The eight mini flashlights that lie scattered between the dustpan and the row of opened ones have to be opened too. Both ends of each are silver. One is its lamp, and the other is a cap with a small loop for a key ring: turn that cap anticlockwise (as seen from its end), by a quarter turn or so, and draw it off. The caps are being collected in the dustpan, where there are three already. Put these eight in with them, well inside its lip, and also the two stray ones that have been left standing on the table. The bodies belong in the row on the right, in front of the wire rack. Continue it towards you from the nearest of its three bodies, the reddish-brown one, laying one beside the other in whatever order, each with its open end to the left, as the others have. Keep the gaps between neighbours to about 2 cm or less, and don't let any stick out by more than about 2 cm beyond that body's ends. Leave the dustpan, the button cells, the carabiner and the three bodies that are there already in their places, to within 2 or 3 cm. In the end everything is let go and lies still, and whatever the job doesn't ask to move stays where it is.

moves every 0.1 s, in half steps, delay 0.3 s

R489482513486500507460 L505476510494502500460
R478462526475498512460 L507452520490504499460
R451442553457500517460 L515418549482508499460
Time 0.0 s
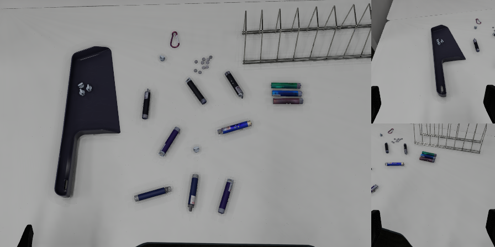C565 R564657271478554581597502525100 L418654277502547588599511492100

R431432577447502520462 L523398575478510497461
R410446596445506518474 L531398604476510498474
R399464605447508516490 L536406622478510497490
R389492604451512509500 L541430636478508499500
R389510604456514501500 L547446643478510497500
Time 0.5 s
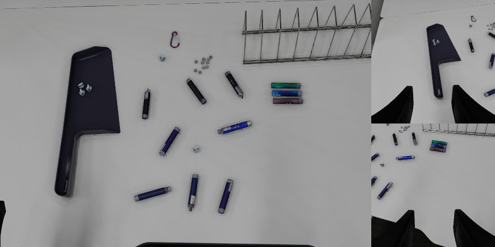C565 R554648281471573562596518523028 L420639287506559580599509486029

R382532592460512499500 L552470647478510497500
R379544584464512496500 L550484651480508499500
R382562572466512494500 L556506649482508499500
R382570564470512494500 L560520646482508499500
R385584550471512492500 L563538642482508499500
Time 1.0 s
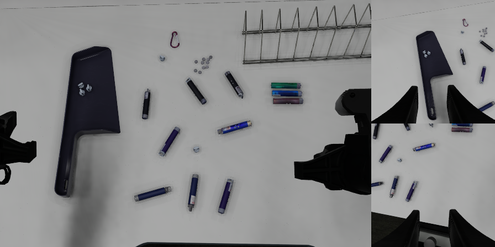C565 R531652301475591534597524507028 L428629315509573568598506480028

R384592542473512492500 L565548638484508499500
R390602529475514490500 L567562630484508497500
R393608521477514487500 L568572624484506497500
R402616510479512487500 L568584616486506499500
R408620502481512485500 L567594610486506499500
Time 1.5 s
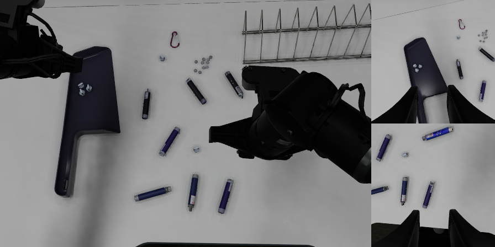C565 R510668310484597517598517496028 L438638342510582556596506474028

R417622493483512485500 L567604600486506499500
R425620487485512485500 L566610592486504499500
R445596486489510489500 L565616580486504499500
R459574489491508493500 L565622574486504499500
R476538496496504498500 L562628564488504499500
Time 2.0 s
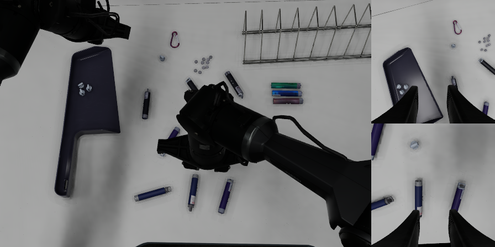C565 R491696310498600501599502485028 L451660367511589543595503469028

R484514499 L560632556488504499500
R490502501 L557632544488504499500
R492498501 L553630537488504499500
R492498501 L544602523492502499500
R492500501 L535576516494502498500
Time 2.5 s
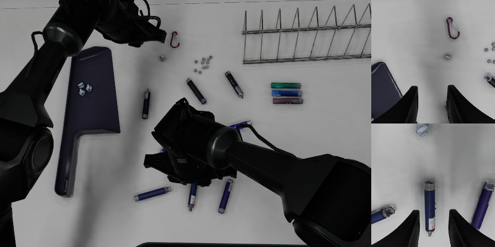C565 R487706309502600497598498483028 L461689379510594533594502466028

R492500501 L525538510
R492500503 L519510509
R492498501 L512498503
R494498500 L512494501
R494500500 L512496501
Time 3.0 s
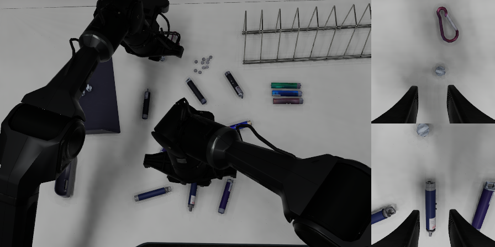C565 R486706309501600497599498483028 L465705382510596527593501464028

R494500500 L512496499
R494500500 L512496499
R494500500 L510498499
R494500500 L512498499
R494500500 L512498499
R496500500 L510496499
L512498499
L512498499
L510498499
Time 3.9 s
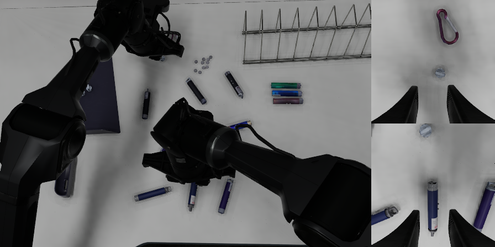C565 R486705309501600498598499483028 L465704382510596528593501464028

L512498499
L512498499
L510498499
L512498499
L512498499
L512498499
L510496499
L510498499
L510498499
L508498501
L508498501
R500524498 L516520507
R498548496500498498500 L523546513500500496500
R500564494 L527562516
R503568492 L525566516
R506556494 L519550515
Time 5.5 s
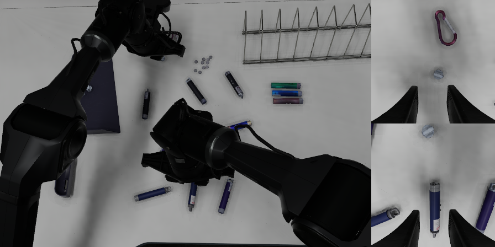C565 R485708309500600499598500483028 L467707383510595528593500464028

R506542498 L515534515
R506524498500500500473 L513518511
R508518497500500498473 L508518501
R514516493498500496487 L506518496498500498472
R514516493498500494489 L506516496498500498472
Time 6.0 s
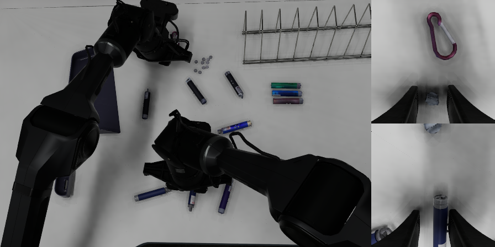C565 R484716309499600499599501483013 L469715386511595529593500464028

R514494495498500494489 L504516494496500498487
R512472499498502496489 L502516494496500500490
R507458512491526509490 L495494488496498500490
R498444526483550523490 L487472481496498500490
R491442539476572534490 L453458455496494500490
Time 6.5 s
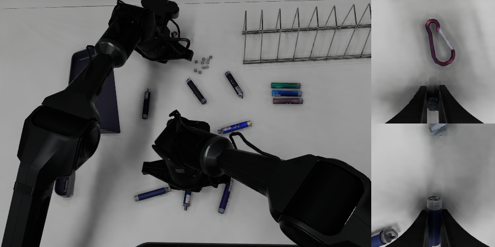C565 R484716309499600499599500483012 L470715387512595529593499464011

R489446545470580536490 L424444439500488500490
R489456545464582536490 L399446428504484498490
R487460543460580537490 L387454427506482498490
R485464543454580535490 L383468422506480498490
R483468545452578533490 L382478420504480498490
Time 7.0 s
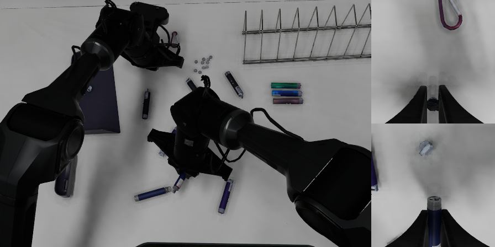C565 R481708316477597489580512441012 L460709376510596526595499468011

R483476545448572529490 L384486419504478500490
R483478543446566528490 L386490419504478500490
R486482535455550523490 L403498432504480500490
R490484529465536516490 L418504443504482500490
R495488514479518509490 L443512464504486500490
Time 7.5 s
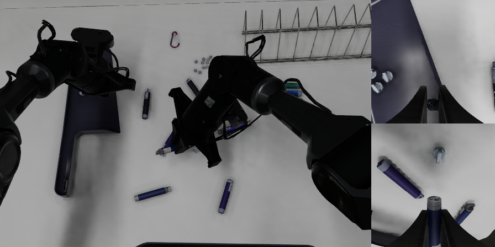C565 R477703326448584482534501406012 L436705357506596528599499483011

R498492504488508505490 L462518476504490500490
R502494496492502503490 L483522491504496500490
R504496496 L494524498
R504496496 L498524502
R504496496 L498530500
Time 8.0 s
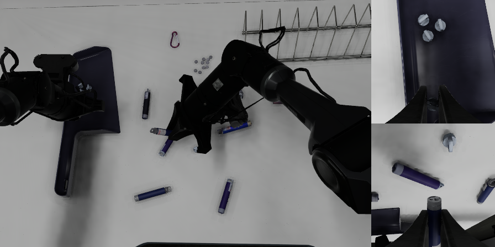C565 R476701331439577480519490402012 L424708349502596529600500492011

R504494496 L498528498
R504494498 L498526498
R504496496 L498520498
R506496496 L498516498
R506496496 L498510496500498498514
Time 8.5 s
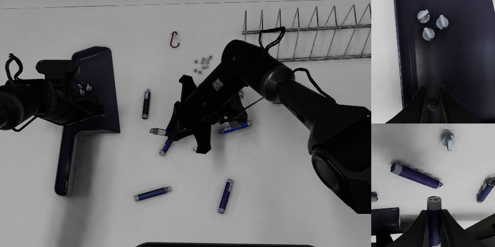C565 R475701330439577480519490402012 L424711349503595531600500492011

R506496496 L498508496500498498509
R506496496 L498496496498500500505
R506496496 L498486498
R506496496 L508464493500506496500
R504498498 L515444491504512494500
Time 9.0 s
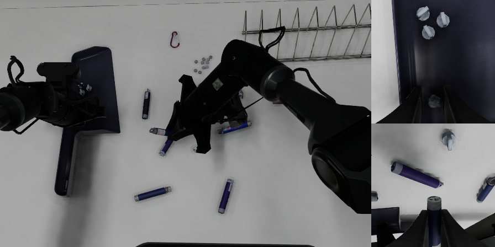C565 R475701331439577480519490402012 L424713349503595531600499492020

R502498498 L546424475509532479527
L575418455510550469527
L600424439513568457515
L614430432515578451500
L622440432519582447500
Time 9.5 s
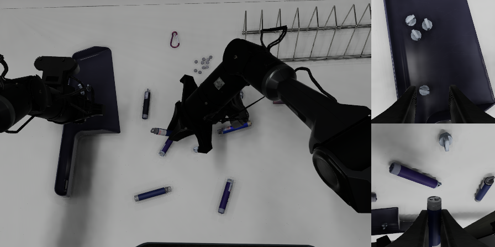C565 R476701330439576479519488403012 L430702346516593533597491479044

L628444431520584445500
L624456438517576451500
L617468446515568455500
L594492462508548467500
L578504473505534478500
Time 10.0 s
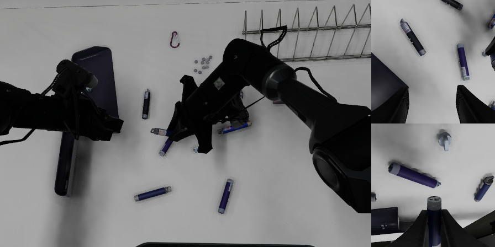C565 R476701330439576478519488403012 L452690334561576522564469430046

L555508488501520488500
L540510495499514492500
L524504498500508494500
L516500497500506496500
L510496497
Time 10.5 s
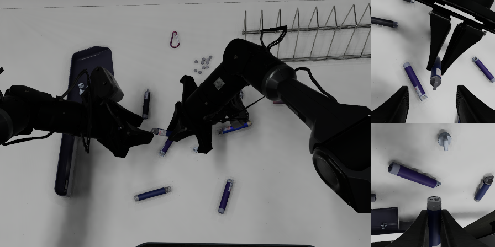C565 R476701330439576478519488403012 L465691329574567509543464417046

L510496497
L508498497
L508498495
L508498495
L508498495
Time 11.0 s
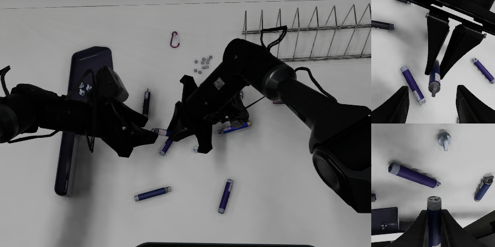C565 R476701330439576478519488403012 L466691329574566509542464416046

L508498495
L508498495
L506498498
L506496498
L504498500
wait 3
L500498500500500498462
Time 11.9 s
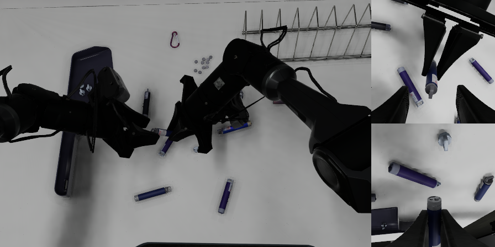C565 R476701330439576478519488403012 L467691329575566507540463416046

L500498500500500498462
L500498500500500498477
hold
hold
hold
hold
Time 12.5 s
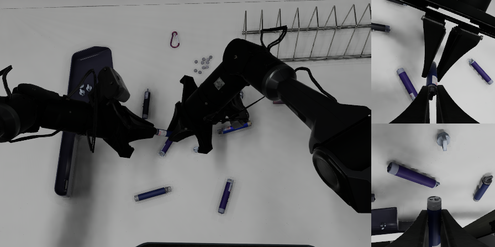C565 R476701330439576478520488403012 L467691329576565507540463416007

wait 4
L502504500508508503500
L504506502517518509500
L506508504514514507500
L506510502511510507500
L506514502504504506500
L506514502502502506500
L506512502
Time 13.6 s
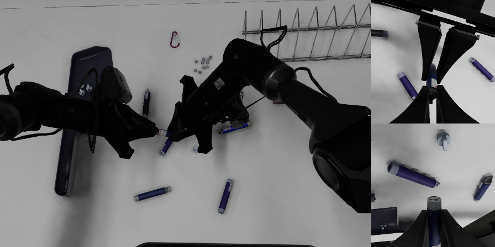C565 R476701330439576478519488403012 L468691329575565507535469412007

L504510502
L502510502502500504493
L502510500500500502493
L504510498
L504510498
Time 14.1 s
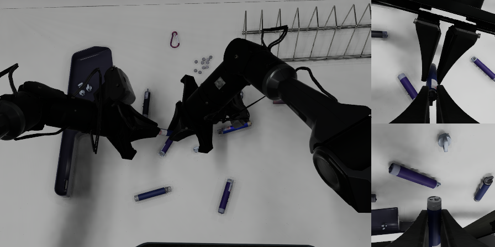C565 R476701330439576478519488403012 L469692330575566507535470411003

L502508498
L500506498478482501498
L496504496458466499498
L496502496427438495498
L494500496407420492498
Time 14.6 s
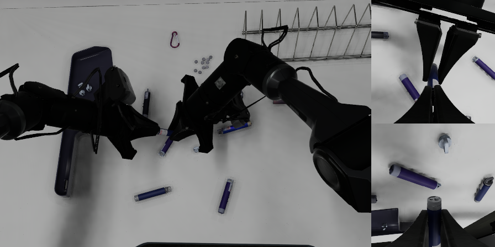C565 R476701330439576478519488403012 L469692330575566507535469412003

L494500496395410489498
L496500494393406489498
L496498494393406489498
L496498494391406489498
L493494492407418490498
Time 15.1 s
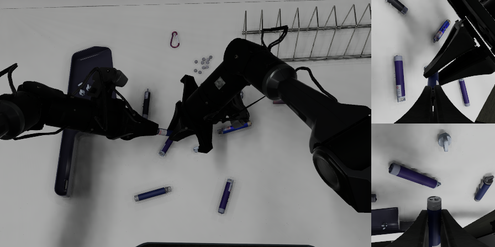C565 R476701330439576478519488403012 L468692330575566507565429471002

L491490493421430491498
R504502500 L486484493454460495498
R506504500 L479476491478480497498
R530506506504502494490 L458476501499492508498
R555508510505506490490 L437482512509494517498
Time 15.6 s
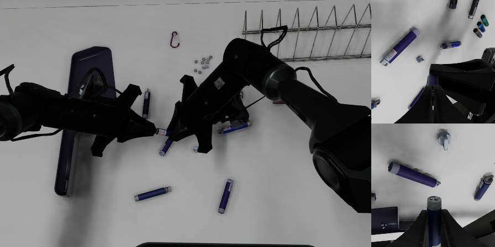C565 R476701330439576479519488403012 L467691330575565508553433551002

R598510524513510477490 L406506538523506543498
R629512536518512467490 L386522560534518566498
R647514540519512455490 L375534574538534584498
R655514542519512447490 L373542579532544590498
R659518540514512443490 L375550578518554589498
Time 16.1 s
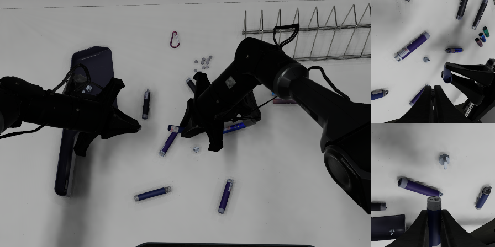C565 R487701333445582486513492401012 L456689333565575510564438546002

R659520538512512439490 L379556576506560588498
R659522538506514441490 L392556567495556573498
R659524534500516444490 L404554558488548559498
R640522527495516454490 L431546541491532539498
R620526522494514462490 L454542529494520524498
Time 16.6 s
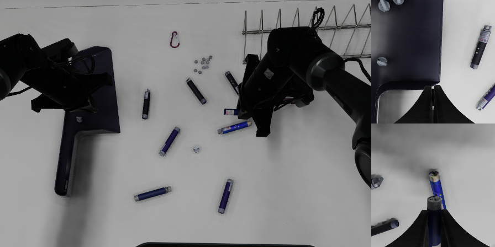C565 R517704343478597501503502400012 L433699348518598504598482508002

R585534510492510474490 L475534518499512514498
R558538502491506483490 L487530515503506508498
R534540496493502490490 L491524513506504506498
R520540495494500494490 L493524514508504503498
R514540495496500494490 L493522514508502503498
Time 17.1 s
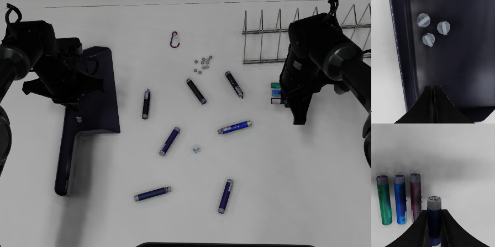C565 R538707349499600502494501400012 L424708352503600493600497496002

R512542493496500494490 L495520512506502504498
R511542491496500496490 L495514510506502504498
R511542491496498496490 L495510510506502504498
R511534491496498496490 L495506510506502504514
R511526491496498496490 L495504510506502504511
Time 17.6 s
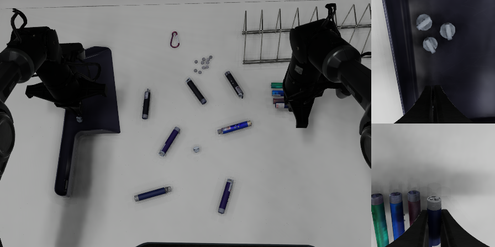C565 R539713349500600500493501400012 L424712352503600494600497495002

R511518491496498496514 L495492510506502504507
R513514489496498496508 L495482510506502504500
R513500489494500496505 L495468510506502504500
R513488489494500496500 L495452512506502504500
R499464488500496498500 L495444514508502503517
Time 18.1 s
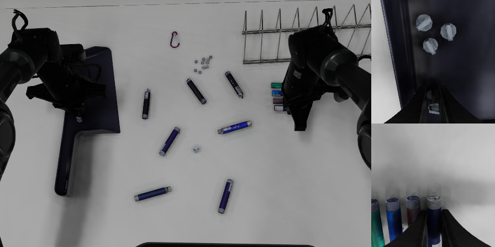C565 R539716349500600501493501400021 L424712352503600494600497495013

R485444487504490500500 L495446514508502503517
R438436476510476501508 L493462512508502503509
R397442463514464503508 L493476512506502504500
R369462453502456500500 L493484512506502504500
R361478453490454497500 L493488512508502503500
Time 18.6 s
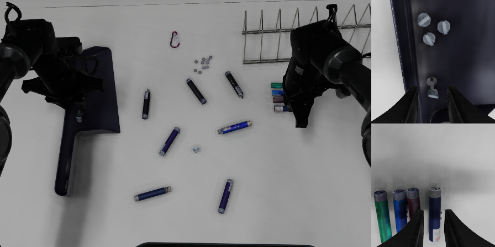C565 R537709349499600504494504400021 L424706352503600494600497495029

R393498463484464493500 L493490512508502505500
R432520464479474489500 L493490512508502505500
R472526474483484489500 L493490512508500503500
R499522484487492491500 L495490512508502503500
R507514489492496495500 L495490512508502503500
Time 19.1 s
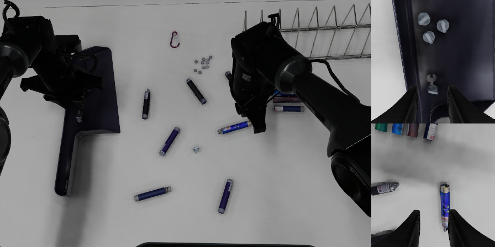C565 R509702343496600504521505402027 L424705352503600493600497494029

R509510491496496494500 L495490512508502503500
R509510491496496496500 L495490512508500503500
R507510491496496496500 L495490512508500503500
R507510491496496494500 L495492510506500504500
R507508491496498496500 L495494510504502504500
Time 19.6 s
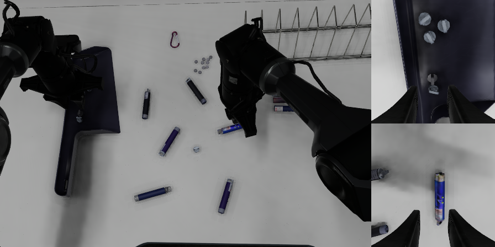C565 R508703342498600501524501403027 L424704352502600494600497494029

R509508491496498496500 L497496508
R509510491496498494500 L497494510506502504500
R507510491496498496500 L497496510506500502500
R509508491496498496500 L497496510506500502500
R509510491496498496500 L497496508
R509510491496498494500 L497496508
R507510491496498496500 L497496508
R507508491496498496500 L497496508
R509508491496498496500 L497496508
R509508491496498496500 L497496508
R507508491496498496500 L496496506
R507508491496498496500 L498496504
R507508491496498496500 L498498502
R507508491496498496500
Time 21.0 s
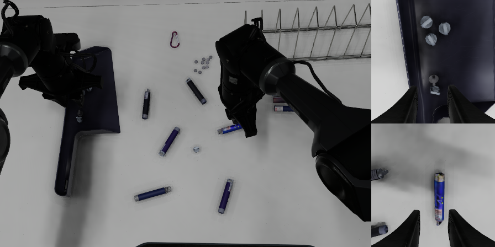C565 R508703342498600501524501403027 L424704353502600496600498494029

R507508491496498496500
R507508491496498496500
R508508493496498496500
R506506496
R504506498
R502504500
hold
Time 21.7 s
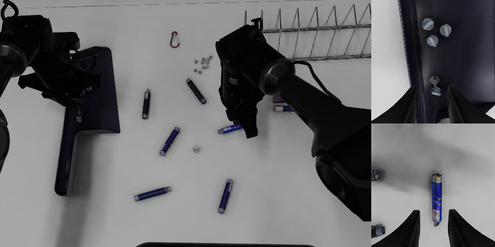C565 R509704341499600499524500403027 L423704353501600496600498494029

hold
R504528500
R508554499
R508570501502498498500
R506574506
R505558508
R503542510
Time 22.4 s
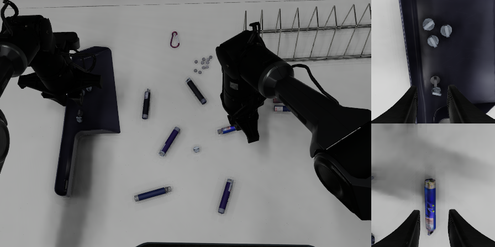C565 R510710339501600497525497403027 L423704353501600496600499494029

R503524510504500500473
R505516508502500500473
R506516504500500498487
R506514500500500498488
R502494500500500498488
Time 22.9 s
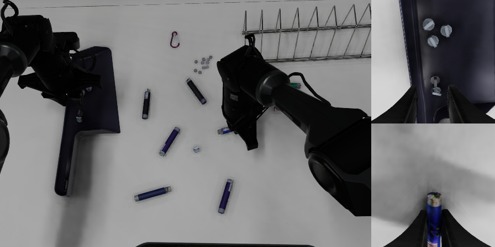C565 R509716340500600500525500403013 L423704353501600496600499494029

R500472502498498498488
R470450506498504524490 L528488494505512492500
R443430512497508552490 L553474486511522485500
R417430517495514576490 L599456477524544464500
R405436522492518589490 L635442473533558446500
R401450525488518587490 L654438472540568431500
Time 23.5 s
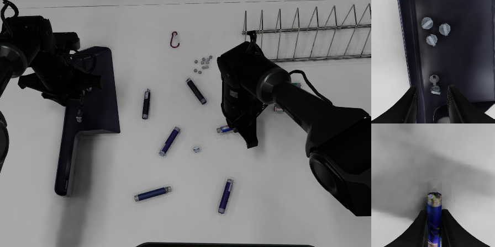C565 R507712340492600496524498403013 L426702352503600499599497490029

R401458523483516583490 L663438473543570425500
R415470520486510563490 L661448475541566427500
R429478519489508547490 L659456478538562431500
R457484515494504526490 L629476485527548450500
R479486509497502514490 L604494491518534465500
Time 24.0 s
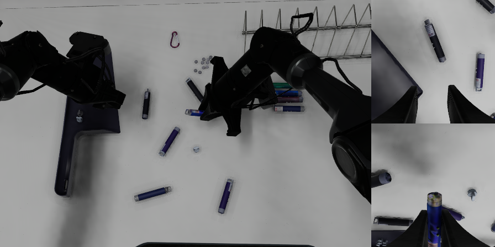C565 R490704342443582492514499401013 L451692346543590510580468450029

R492488507500502506490 L570514493505520480500
R498490506 L548520497499512488500
R498490506 L526512500500506494500
R499490508 L514504503500504496500
R498492506 L508498505
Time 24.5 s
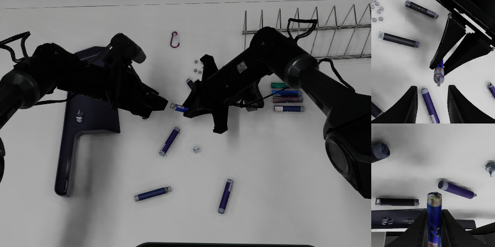C565 R483703344432572490512497401013 L473690344568573507552459425029

R498490506 L508498505
R499490508 L506500504
R498490506 L506502502
R498490506 L506502502
R499490508 L506502502
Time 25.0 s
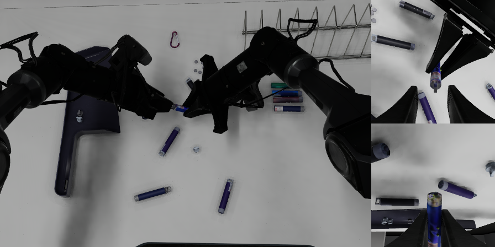C565 R483703344432572490512497401013 L474691344568573507551459425029

R498490506 L506502502
R498490506 L506502504
R498490506 L506500504
R498490506 L506496502
R498492506 L504496500
R498492506 L504496500
R500494506 L504496500
R500494506 L504496500
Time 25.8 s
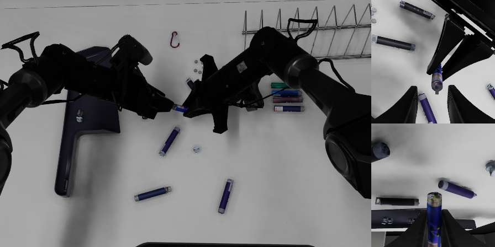C565 R483702344431572490512497401013 L474691344569573507551459425029

R500494506 L504498500
R500494506 L504496500
R500494506 L504498498
R500494506
R500494504
R498494504
R498494502
R498496502
R498496502
R498496502
R498494502
R498496502
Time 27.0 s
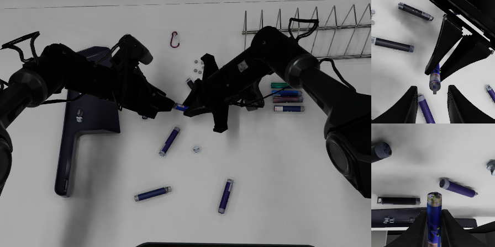C565 R483702344431572490511497401013 L474691344569572506550458425029

R498496502 L508508499494496500500
R498496502 L516516497488492499500
R498496502 L514514497488492499479
R498496502 L508508501492494501479
R498496502 L500500506498496500490
L498498506
hold
